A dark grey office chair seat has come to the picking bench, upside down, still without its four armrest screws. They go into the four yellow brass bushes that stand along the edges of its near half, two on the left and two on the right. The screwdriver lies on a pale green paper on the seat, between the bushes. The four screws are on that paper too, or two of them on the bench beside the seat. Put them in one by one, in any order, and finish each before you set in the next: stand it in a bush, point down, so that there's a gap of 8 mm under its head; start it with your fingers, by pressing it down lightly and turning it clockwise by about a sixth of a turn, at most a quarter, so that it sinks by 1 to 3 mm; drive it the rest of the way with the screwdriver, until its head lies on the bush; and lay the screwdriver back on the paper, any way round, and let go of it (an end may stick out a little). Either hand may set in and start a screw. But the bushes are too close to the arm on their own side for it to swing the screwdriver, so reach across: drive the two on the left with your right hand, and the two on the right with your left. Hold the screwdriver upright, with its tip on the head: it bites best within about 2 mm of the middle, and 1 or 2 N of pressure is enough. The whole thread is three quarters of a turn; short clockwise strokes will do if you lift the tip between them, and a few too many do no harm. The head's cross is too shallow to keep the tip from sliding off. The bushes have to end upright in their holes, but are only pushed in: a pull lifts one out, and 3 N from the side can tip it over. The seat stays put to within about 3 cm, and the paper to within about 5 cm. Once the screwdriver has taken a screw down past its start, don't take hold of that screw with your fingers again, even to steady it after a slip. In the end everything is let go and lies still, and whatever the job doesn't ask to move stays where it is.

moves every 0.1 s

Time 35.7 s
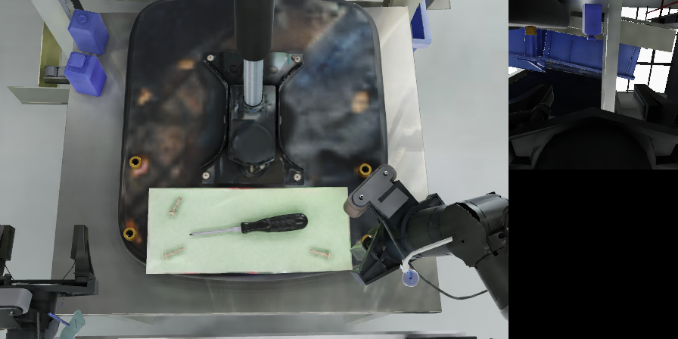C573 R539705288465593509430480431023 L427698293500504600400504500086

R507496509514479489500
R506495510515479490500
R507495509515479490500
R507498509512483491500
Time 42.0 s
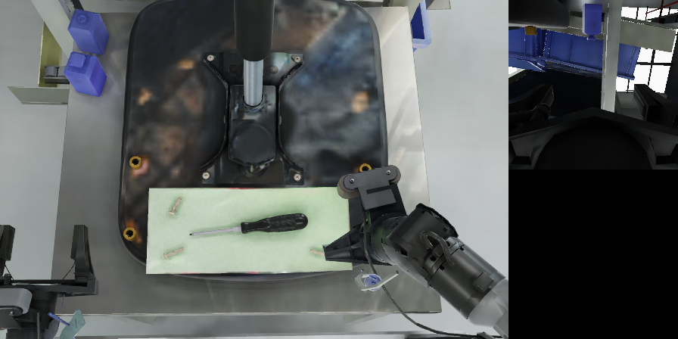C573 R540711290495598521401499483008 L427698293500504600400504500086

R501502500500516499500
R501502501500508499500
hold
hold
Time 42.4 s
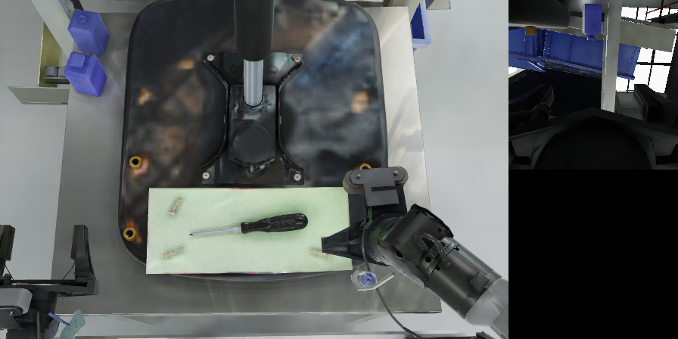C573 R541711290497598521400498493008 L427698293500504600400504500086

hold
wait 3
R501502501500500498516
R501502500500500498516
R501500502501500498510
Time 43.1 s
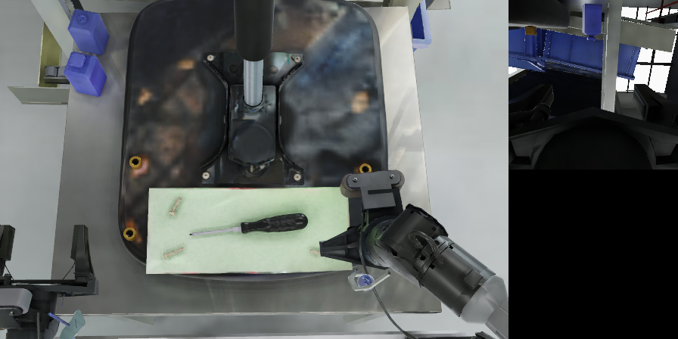C573 R540713289498598517400500493022 L427698293500504600400504500086

R500495505504500500500
R500494506504500500500
R500495506503500500500
R500484506504500502500 L509499502496505502500
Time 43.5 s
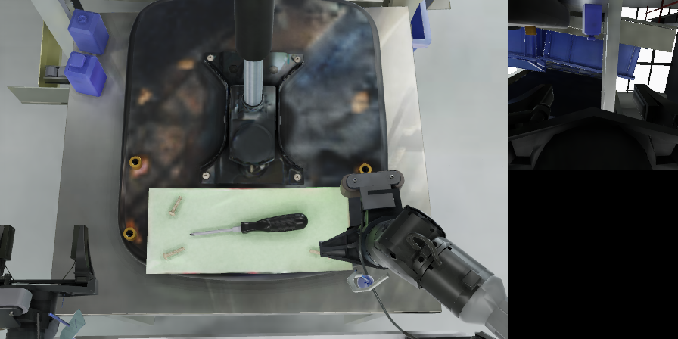C573 R541713289500598518400501493023 L427698293500504600400504500086

R500473507505500504500 L518498504492510505500
R512469511508501505500 L524497505489514507500
R525470514510502505500 L526491505489515508500
R525478512509502504500 L520486505493512507500
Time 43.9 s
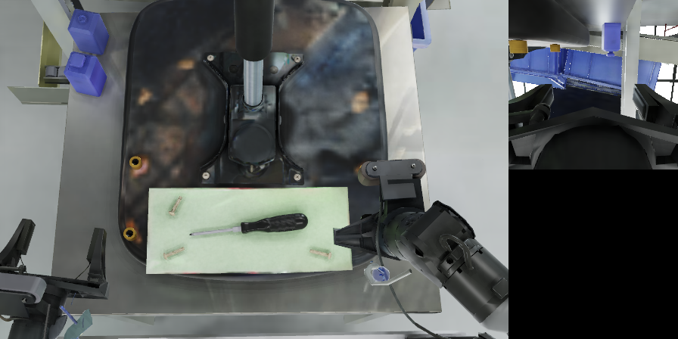C573 R545704293496596526400497496023 L434701294513518598401500514086

R529485511508503502500 L519485505495510506460
R533490511507503501500 L519486505495510506460
R538493512507503500500 L520486505494511506466
R540495512508503499500 L522486505493512507486
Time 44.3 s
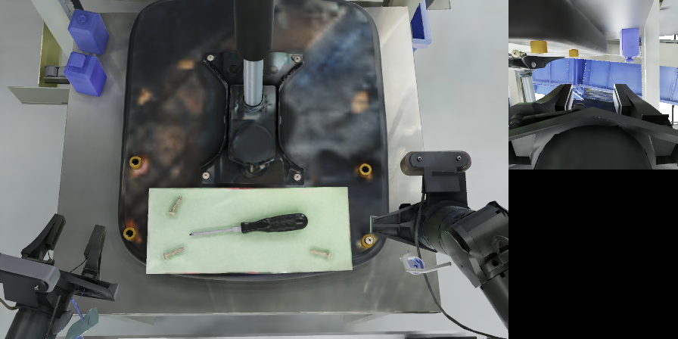C573 R555701296497595532400497501023 L439701295522525594403496524043

R539497514510503499500 L523486505493512507495
R536497514510503500500 L522487505494512507500
R536498515511504499500 L526487505493513508500
R537497516512504499500 L531487506491515509500
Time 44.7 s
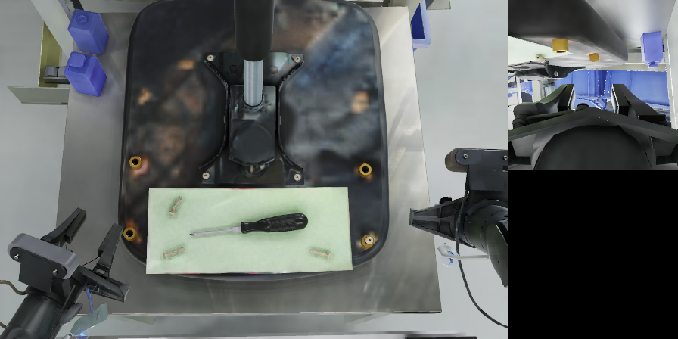C573 R571701299502592539400499508023 L447700296533538586408491539038

R525497513510502499500 L524488505494511507500
R520496512510502499500 L526487505494512507500
R519496512510502499500 L530486506493513507500
R514496511509502500500 L537485506491516509500
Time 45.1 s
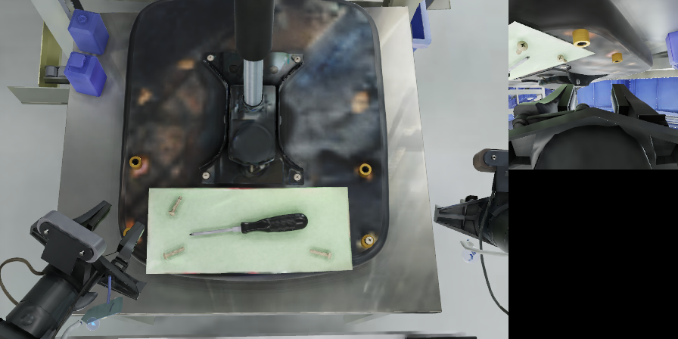C573 R579702300506590544401501511023 L455699297540549577416488552038

R506496510507500501500 L540486505490516509500
R499495509506500501500 L541488503490517510500
R498495509505500501500 L542490501490516510500
R498495509505500501500 L543490500490516510500
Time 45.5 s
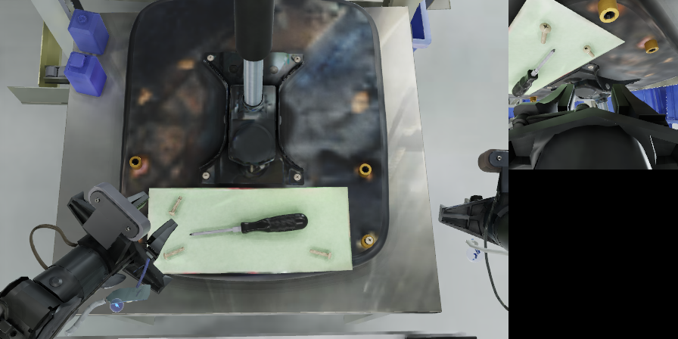C573 R580702301506589545401501511023 L468698299546563562428486568038

R498495509506500501500 L543490499489516510500
R498496507505500501500 L543490499490516511500
R498497505503500501500 L543491497490517511500
R499498502 L544491495490517511500
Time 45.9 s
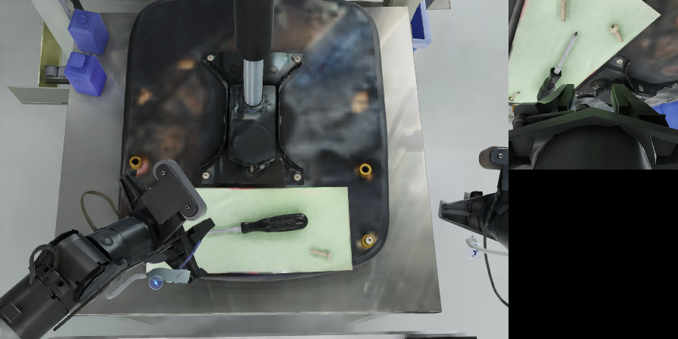C573 R579701303505587549401500511023 L482698300546577545443487581038

L543491493490517511500
L542491491490517511500
L541491490491517511500
L540492489491518512500
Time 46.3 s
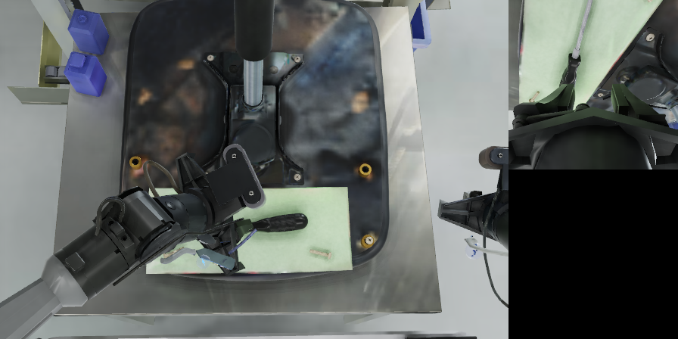C573 R579701303505587549401499511023 L496700300541587528461489591038

L536491488492517511500
L524490488493513508500
L518489488495511506500
L515488488495511505500
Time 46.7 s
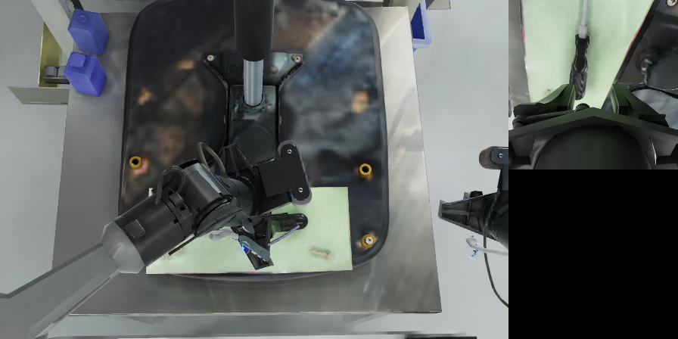C573 R579701303505587549401499511023 L505702300536592518474491596038

L514486488496511505500
L511485487496510504500
L505484487497507503500
L501485487497505501500
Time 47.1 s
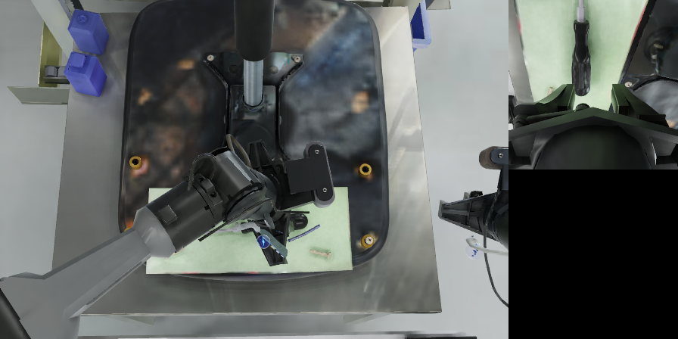C573 R579701303505587549401499511023 L510704301531594512483493598038

L499487488498504501500
L499488488498504500500
L499488488498504500500
L500488489498503500500
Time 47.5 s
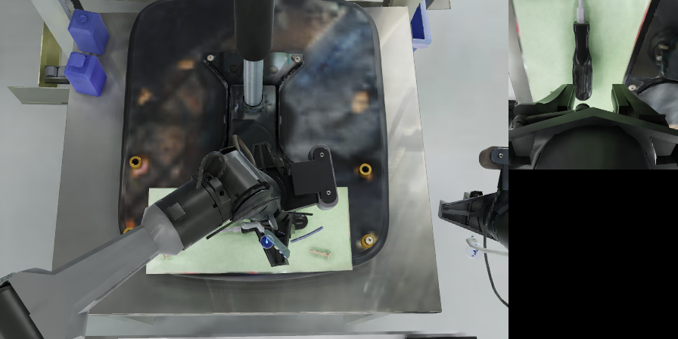C573 R579701303505587549401499511023 L511706300529595510485494599038

L499486489498503499500
L499483489
L499480490
L498479490
